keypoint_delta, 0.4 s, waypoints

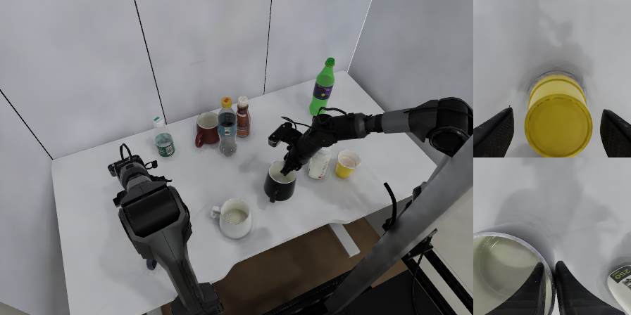R 153 801 561, -23 95 19, 63 0 78, 8. L -267 843 474, -12 97 22, 86 -1 51, 69. Camera 921, 0 81 59, 100 0 0

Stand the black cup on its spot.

R548514487507500515501500500 L500500500504500502496500498
